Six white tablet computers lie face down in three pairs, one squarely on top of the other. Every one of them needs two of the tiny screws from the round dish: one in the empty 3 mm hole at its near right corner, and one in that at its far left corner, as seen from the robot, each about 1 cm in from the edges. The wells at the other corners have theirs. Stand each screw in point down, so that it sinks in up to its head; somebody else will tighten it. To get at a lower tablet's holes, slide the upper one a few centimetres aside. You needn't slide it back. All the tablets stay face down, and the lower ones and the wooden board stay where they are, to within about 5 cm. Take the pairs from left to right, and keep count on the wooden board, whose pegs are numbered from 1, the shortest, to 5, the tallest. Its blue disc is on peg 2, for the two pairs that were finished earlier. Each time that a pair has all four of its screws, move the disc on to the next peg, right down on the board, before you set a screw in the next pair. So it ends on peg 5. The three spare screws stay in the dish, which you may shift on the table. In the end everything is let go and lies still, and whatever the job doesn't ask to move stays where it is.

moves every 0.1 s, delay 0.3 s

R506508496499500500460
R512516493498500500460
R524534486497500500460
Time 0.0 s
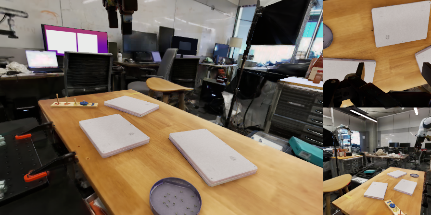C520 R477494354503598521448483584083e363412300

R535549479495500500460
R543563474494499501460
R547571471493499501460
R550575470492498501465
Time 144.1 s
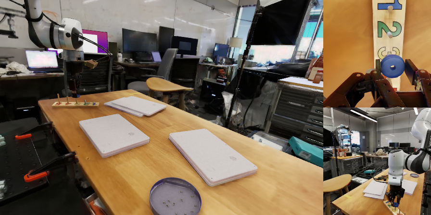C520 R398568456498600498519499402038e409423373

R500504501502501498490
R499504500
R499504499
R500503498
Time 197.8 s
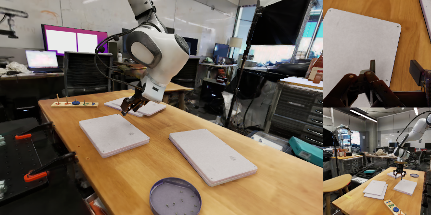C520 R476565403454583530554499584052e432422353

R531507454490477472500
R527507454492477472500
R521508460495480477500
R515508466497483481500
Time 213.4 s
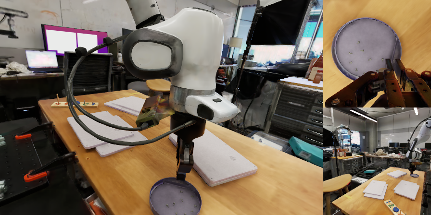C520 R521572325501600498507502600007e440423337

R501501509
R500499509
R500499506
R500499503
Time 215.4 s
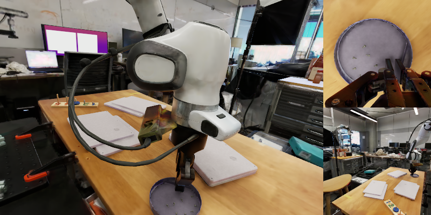C520 R519577325497600500505500600007e443426337

R498505497
R499504497
R499504497
R499503497
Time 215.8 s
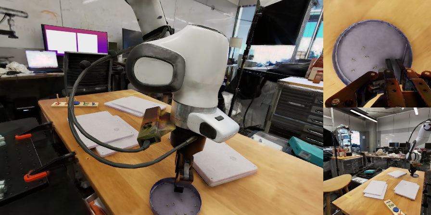C520 R518578325497600500504500600007e444427337

R499503497
R500503497
R500503498
R500503498
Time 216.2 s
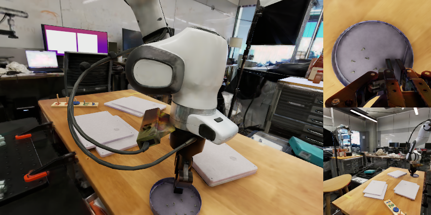C520 R518579325497600500504500600007e444427337

R500502498
R500502497
R500502497
R499501497
R498501498
R498500498
R498500498
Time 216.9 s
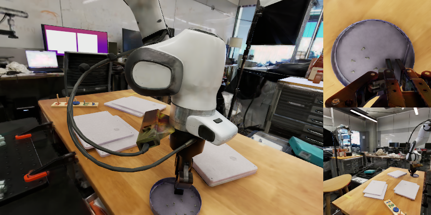C520 R519580325499600500504501600007e445427337

R498500498
R498500498
R498495498
R498490498
R498480498
R498470498
R502465499
R504464500
R504479501
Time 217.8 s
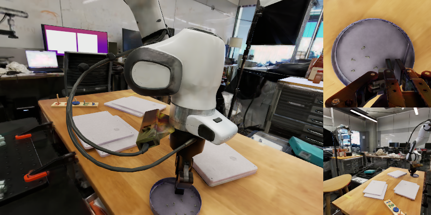C520 R520578325500600500505500600007e444426337

R505495502
R504506501
R504511501498500503500
R504510501
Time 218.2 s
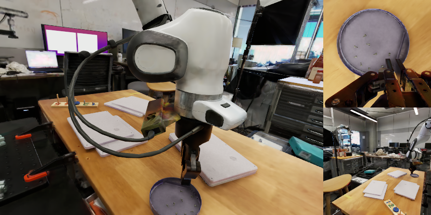C520 R522572325502600501504499600007e441424336

R505506501
R504502501
R504500501
R504499501
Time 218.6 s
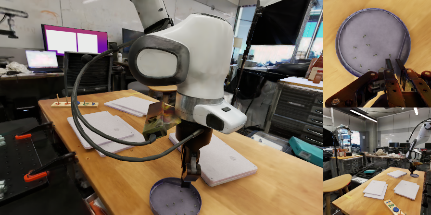C520 R522574325501600500504500600007e442425336

R503498501
R502499501
hold
hold
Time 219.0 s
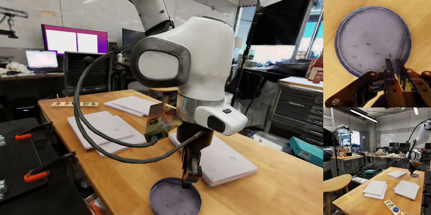C520 R523575325501600500504500600007e443426337

hold
hold
R499500498
hold
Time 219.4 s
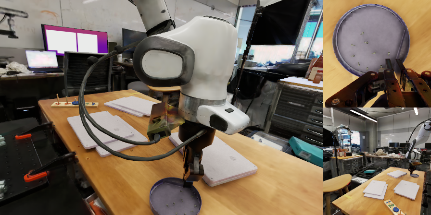C520 R523574326500600500504500600007e443426337

hold
hold
hold
hold
